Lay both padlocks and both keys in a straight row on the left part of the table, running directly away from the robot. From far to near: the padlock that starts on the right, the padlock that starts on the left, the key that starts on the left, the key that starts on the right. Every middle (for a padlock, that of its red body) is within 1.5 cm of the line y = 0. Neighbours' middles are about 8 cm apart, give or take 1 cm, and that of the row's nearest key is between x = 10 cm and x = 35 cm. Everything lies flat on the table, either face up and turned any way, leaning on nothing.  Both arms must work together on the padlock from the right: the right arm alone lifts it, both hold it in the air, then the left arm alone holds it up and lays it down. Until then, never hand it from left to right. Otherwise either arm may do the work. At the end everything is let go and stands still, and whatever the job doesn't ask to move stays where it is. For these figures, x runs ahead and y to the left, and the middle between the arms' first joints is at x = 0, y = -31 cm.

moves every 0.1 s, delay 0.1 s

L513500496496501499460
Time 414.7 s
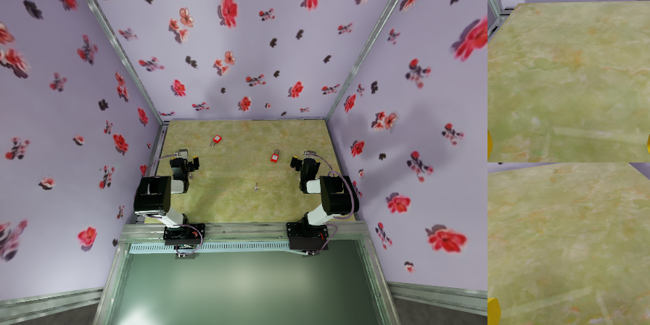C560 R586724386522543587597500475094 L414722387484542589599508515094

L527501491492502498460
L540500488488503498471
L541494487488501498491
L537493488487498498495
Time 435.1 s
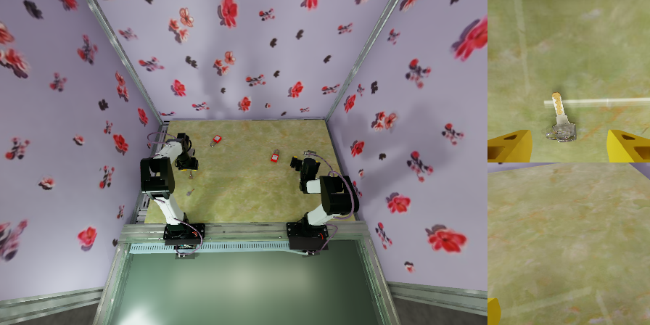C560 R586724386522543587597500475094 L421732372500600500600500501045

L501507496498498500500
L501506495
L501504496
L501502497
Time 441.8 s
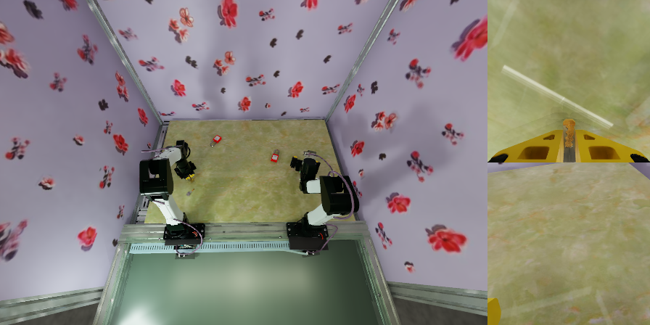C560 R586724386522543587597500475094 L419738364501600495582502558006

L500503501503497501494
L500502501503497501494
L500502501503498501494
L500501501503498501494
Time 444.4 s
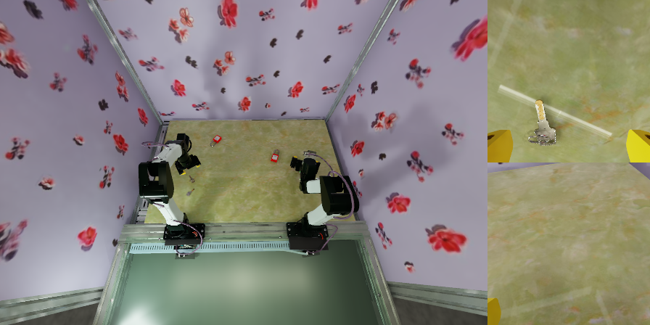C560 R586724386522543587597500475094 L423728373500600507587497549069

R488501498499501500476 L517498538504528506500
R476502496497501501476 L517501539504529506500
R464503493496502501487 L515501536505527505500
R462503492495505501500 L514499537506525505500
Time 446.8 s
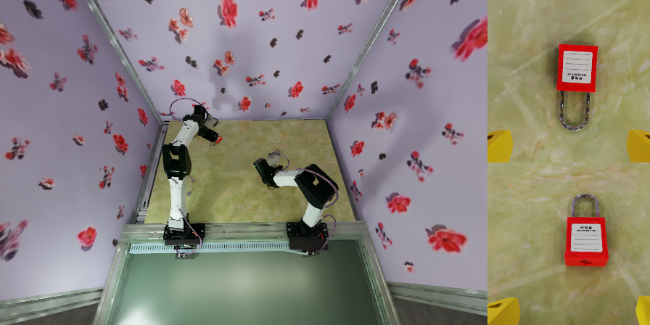C560 R539730382524558578595501470071 L447722424520592533585501447069

R506502499499502497500 L514518509500508498500
R504502499 L514518508500507498500
L514517508500507498500
L514516510501507498500
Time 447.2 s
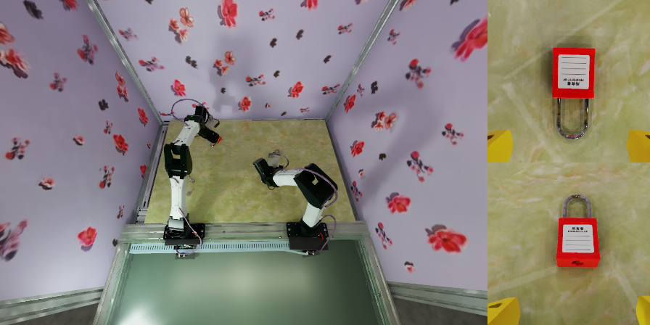C560 R540731382527558577595498468071 L448725425521592532583500445069

L514513510501507497500
L512511508501506498500
L511509507501506498500
L511509506501505498500
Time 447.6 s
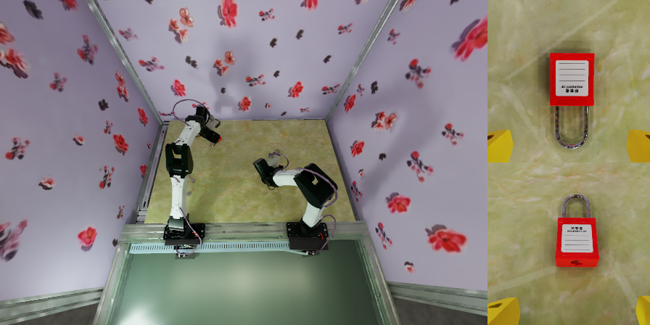C560 R540731382527558577595498468071 L449726426522592532583500444069

L511509506501505498500
L511510505501505498500
L509509505501504498500
L506505504501503499500
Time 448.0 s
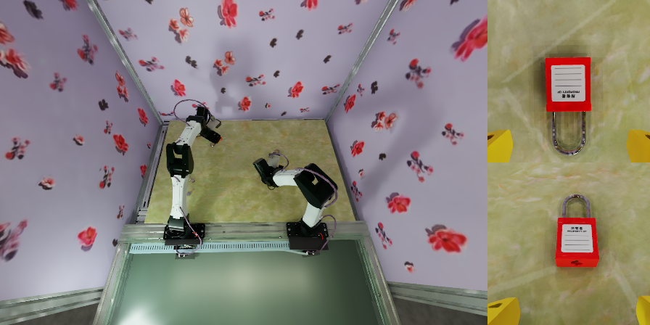C560 R540731382527558577595498468071 L450728427523592531581499442069

L503500505
L501496505
L500496504
L500497503
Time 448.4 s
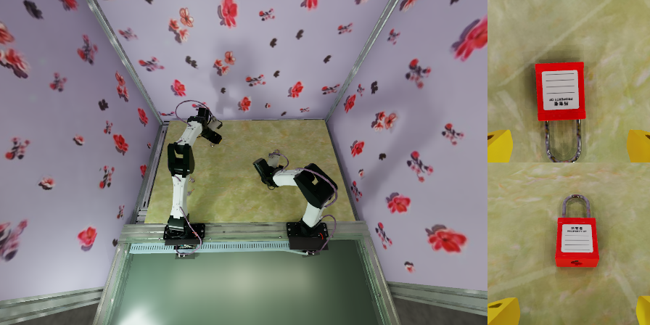C560 R540731382527558577595498468071 L452729427525592530580498440069

L500498502
L500498501
hold
hold
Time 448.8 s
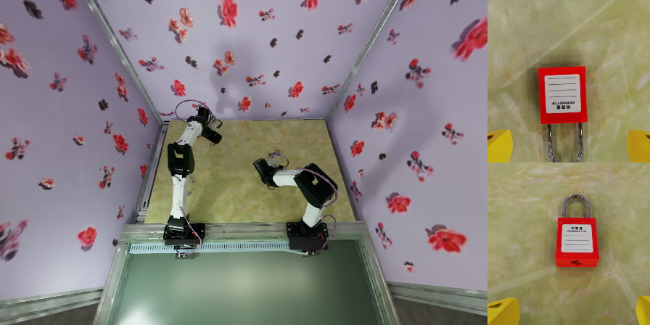C560 R540731382527558577595498468071 L452729428525592531580499440069

hold
R502505508500501500500 L501505504500498500500
R506511515 L502511509
R508514522500502501500 L503517511500497500500
R506510525 L503521510499496500500
R499504524503500503500 L502522506498495500500
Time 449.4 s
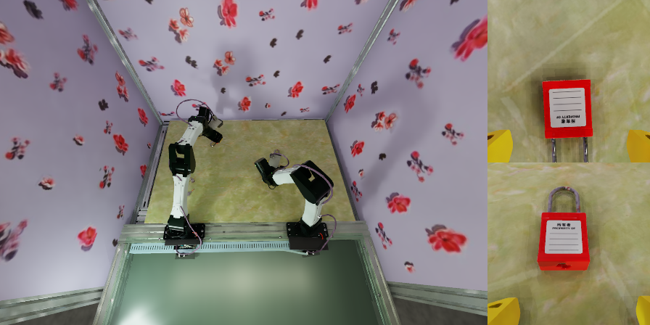C560 R544736385531559574593495465071 L453731430525591533580500439069

R494499519503499504500 L501514505498495500500
R494499516503498503500 L500510506499496500500
R496500515502498503500 L499508505500496501500
R498501515502498503500 L499510503499497501500
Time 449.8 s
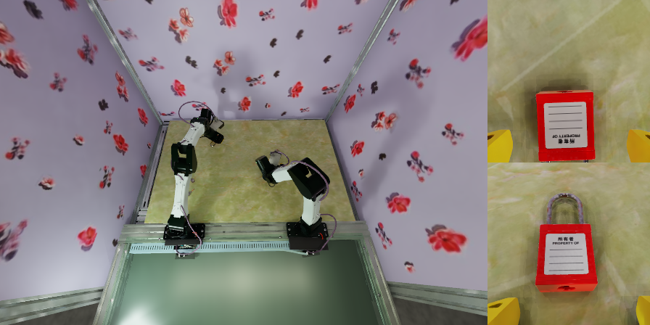C560 R545738389532559575593496464071 L454734432525591532580499440069

R498502514501498503500 L499513502498497501500
R497501514502498503500 L499515502498497501500
R496501514502498503500 L499515502498497501500
R496501513502498503500 L498513501498496501500
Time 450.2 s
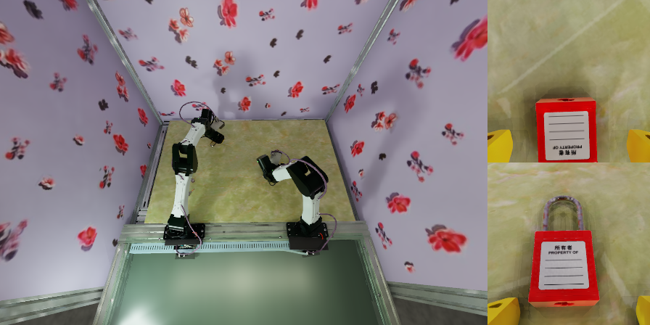C560 R546739391531558575593497464071 L455736433525591532580499440069

R496501510 L498509502499496501500
R496500507 L498507502499497501500
R496500505 L497506501499497501500
R497500505 L497506501499497501500
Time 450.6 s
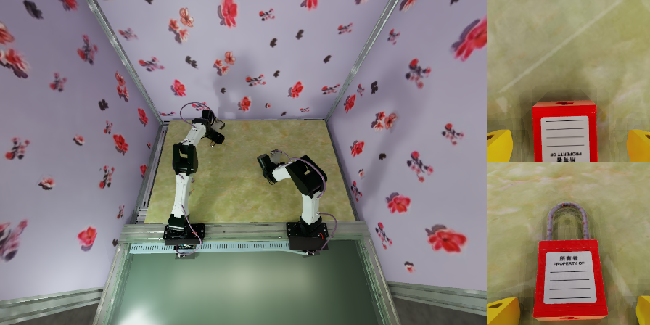C560 R546739393531557576593498464070 L455737433525591532580499441069

R496500505 L497507500499497501500
R497500505 L497507500499497501500
R497500504 L497507499499497501500
R498500502 L497507498498498502500
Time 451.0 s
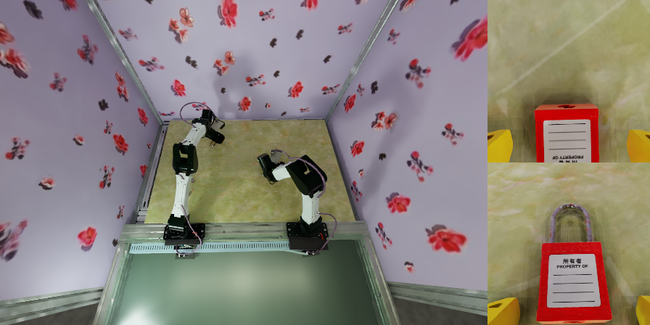C560 R545739394530558576593498464070 L455737434525591533581499441069

R498500501 L497507497
L498507497
L499503497
L499500498
